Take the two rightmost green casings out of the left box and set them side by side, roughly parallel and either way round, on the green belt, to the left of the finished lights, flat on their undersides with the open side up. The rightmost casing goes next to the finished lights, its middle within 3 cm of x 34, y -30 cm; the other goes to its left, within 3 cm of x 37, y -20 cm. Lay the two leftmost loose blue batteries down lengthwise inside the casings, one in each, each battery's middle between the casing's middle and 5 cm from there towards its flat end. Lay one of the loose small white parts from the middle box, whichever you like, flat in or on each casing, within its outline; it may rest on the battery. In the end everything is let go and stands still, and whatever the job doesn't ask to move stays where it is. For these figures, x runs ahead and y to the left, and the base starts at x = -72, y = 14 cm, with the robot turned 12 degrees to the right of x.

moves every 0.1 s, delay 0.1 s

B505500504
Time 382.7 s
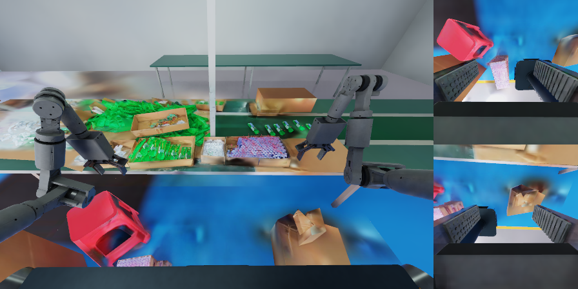C541 R603628361500600499600500504082e617603322 L397628340501600502600499498082e376608311 E500541

L502502499 B510499508
L503502499 B514499511
B517498512
B518498513
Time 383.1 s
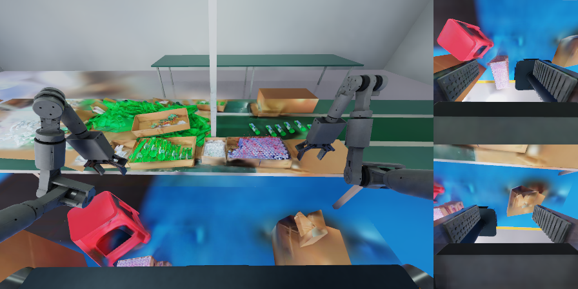C541 R602624364500600499600500504082e616599325 L396623344501600502600499499081e375604314 E500541

B518497513
B518497513
B518497513
B518497513
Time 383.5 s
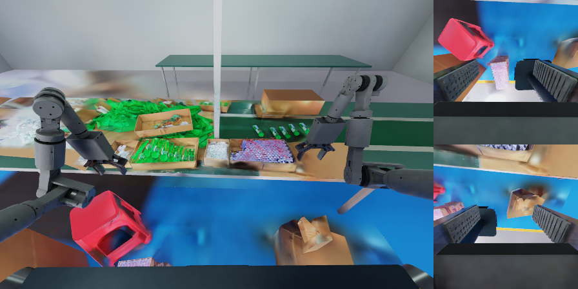C541 R601623364500600499600500504082e615598325 L395623344501600502600499499081e374603314 E500541

B518497513
B517497513
B517497513
B517498513
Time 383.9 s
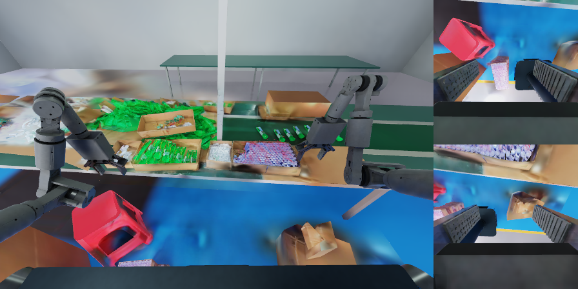C541 R598621365500600499600500505082e612597326 L392621344501600502600499499081e371601314 E500541

B517498513
B518498513
B518497513
B518497513
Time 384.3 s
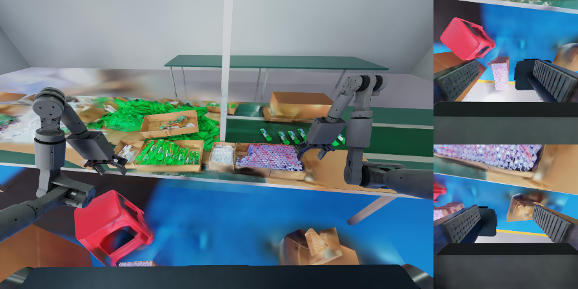C541 R600620364500600499600500504082e614596324 L394620343501600502600499498081e372600314 E500541

B518497513
B518497513
B517498513
B517498513
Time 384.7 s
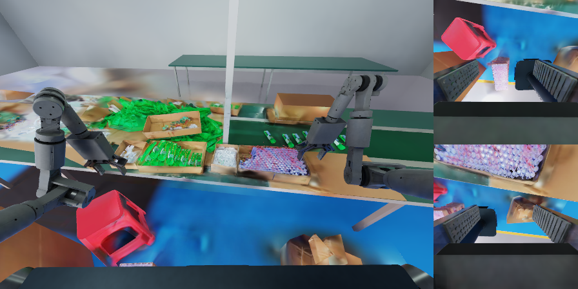C541 R600624364500600499600500504082e614600324 L394624343501600502600499498081e372604314 E500541

B517498513
B518498513
B518498513
B518498514
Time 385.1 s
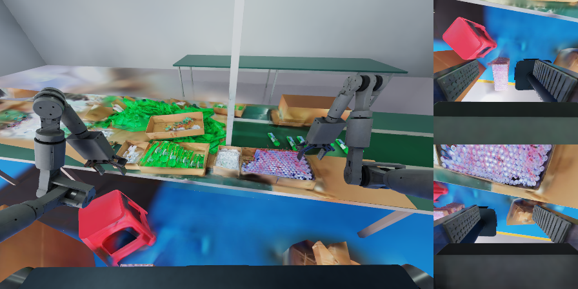C541 R602620362500600499600500504082e616596323 L396620342501600502600499498081e375600312 E500541

B518498514
B518498513
B518498513
B518499513
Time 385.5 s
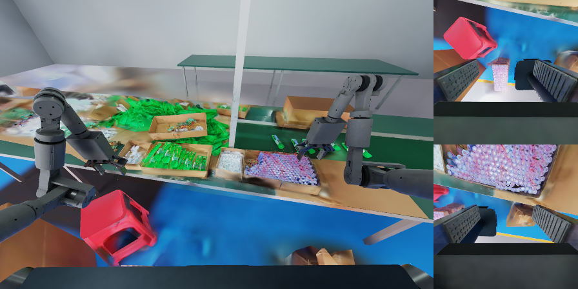C541 R602619363500600499600500504082e616594324 L396619343501600502600499499081e375599313 E500541

B518499513
B517499513
B517499513
B518499513
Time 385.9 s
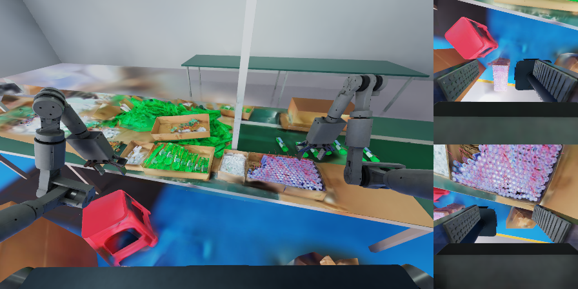C541 R600625358500600499600500504082e613601319 L394625338501600502600499498081e372605309 E500541

B518499513
B518499513
B518499513
B518499513
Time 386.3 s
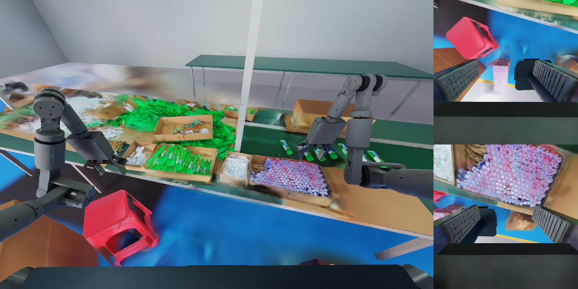C540 R598620364500600499600500505082e612596325 L392620343501600502600499499081e371600314 E500541

B518499514
B518499514
B518499513
B518499513
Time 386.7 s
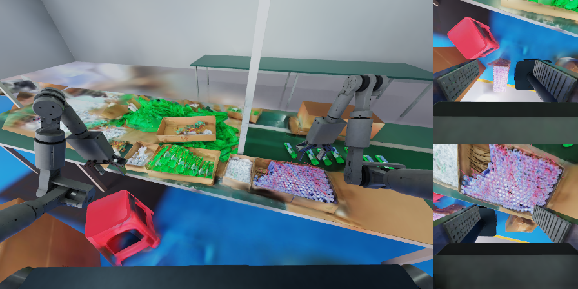C541 R602624362500600499600500504082e615599323 L395623342501600502600499498081e374603313 E500541

B518499513
B518499513
B518500513
B517500513
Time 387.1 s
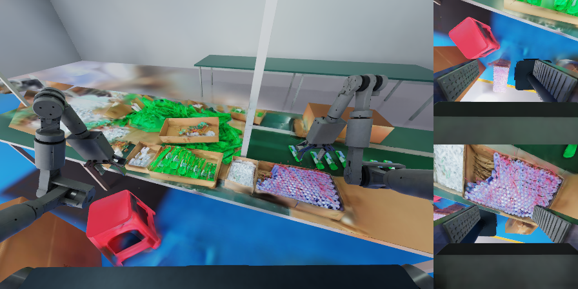C541 R601621365500600499600500504082e614597326 L395621345501600502600499498081e373601315 E500541

B517500513
B518499513
B518499514
B518499513
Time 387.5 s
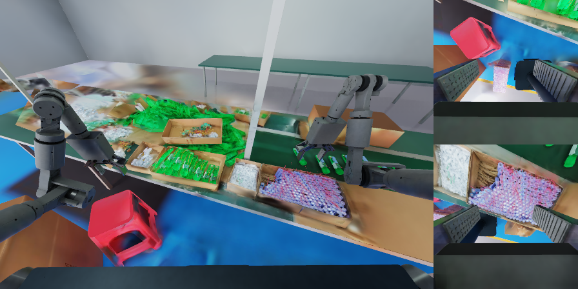C541 R599623365500600499600500504082e613598326 L393623345501600502600499498081e371603315 E500541

B518499513
B518499513
B518499513
B518499513
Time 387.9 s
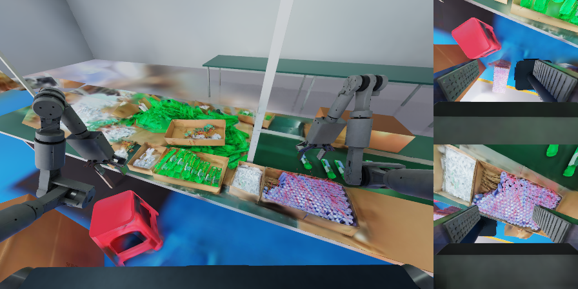C541 R601623364500600499600500504082e615598325 L395623344501600502600499499081e374603314 E500541

B518499513
B518499513
B518499513
B518499514
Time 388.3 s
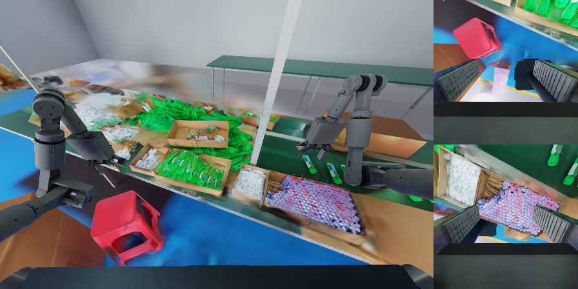C542 R600623364500600499600500505082e614599325 L394623342501600502600499499081e373603312 E500541

B518499514
B518499513
B518499513
B518499513
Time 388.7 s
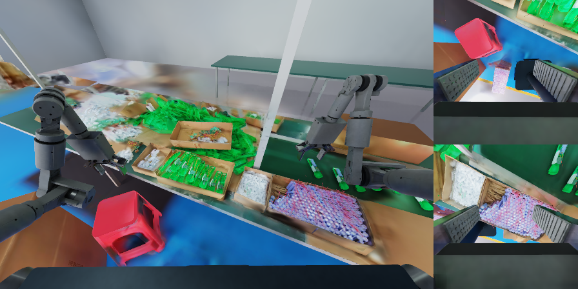C542 R601625360500600499600500503082e615601320 L395625341501600502600499498081e373605312 E500541

B518499513
B518499513
B518499513
B518499513
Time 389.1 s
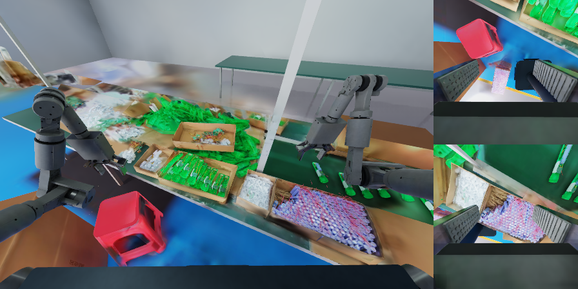C541 R603623366500600499600500505082e617598327 L397623345501600502600499499081e376603315 E500541

B518499513
B518499513
B518499514
B518499514
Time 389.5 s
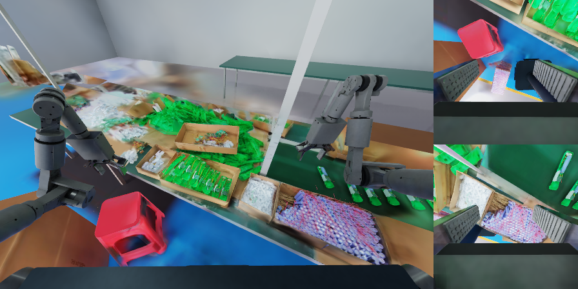C541 R601625364500600499600500503082e614601325 L395625347501600502600499497081e373605317 E500541

B518499513
B513499510
B508500505
hold
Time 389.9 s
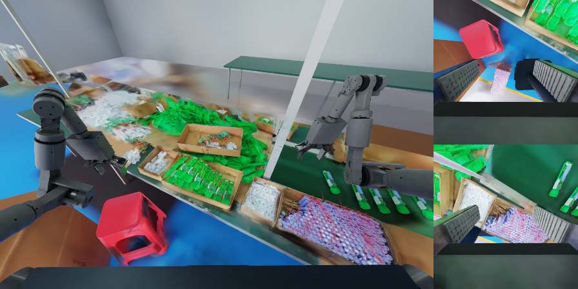C541 R601622362500600499600500504082e614598323 L395622343501600502600499498081e373602313 E500541

hold
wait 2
R492514492502504500487
R483528483503508499487
R474540475503510499472
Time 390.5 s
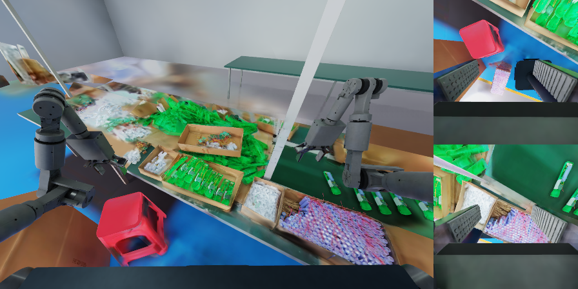C541 R596626361500600502600500500073e610602320 L392623341501600502600499499081e371603312 E500541

R469546472505511499484
R459544478504510500476e474535459
R453540485503510500488e472526464
R446531498503507499483
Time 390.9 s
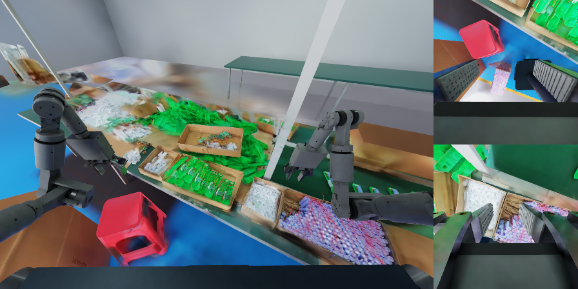C541 R581644352503600509598499482039e599617305 L392623341501600502600499499081e371603312 E500541

R441522507502505500493
R439516513502505500488
R439514516502504500494e470491506
R439513516501503500490e475488511
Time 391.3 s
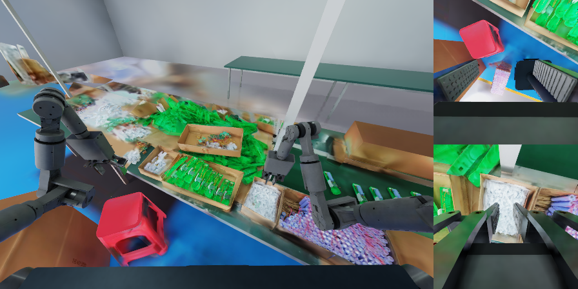C541 R556654355504599512596499472021e582620299 L392623341501600502600499499081e370603312 E500541

R442513517501503499494
R441513518502504500490
R439513516502504500500e469480512
R444523514501504500500e477480513
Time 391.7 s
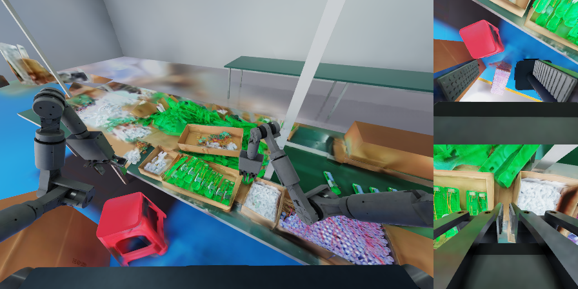C541 R531660363506599515594500466007e568614302 L392623341501600502600499499081e370603312 E500541

R453531515502502499500
R471546507501501499496
R488559500
R496535498e507500504
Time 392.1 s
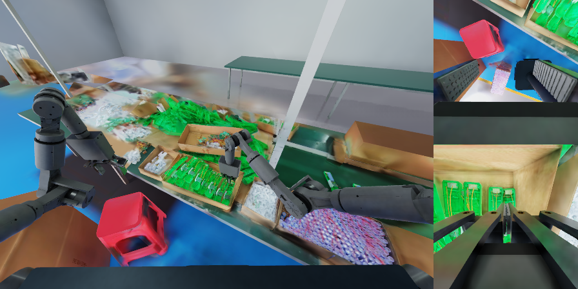C541 R513676369506598518593501463000e559608304 L392623341501600502600499499081e370603312 E500541

R501509495e509498508
R501498502
hold
hold
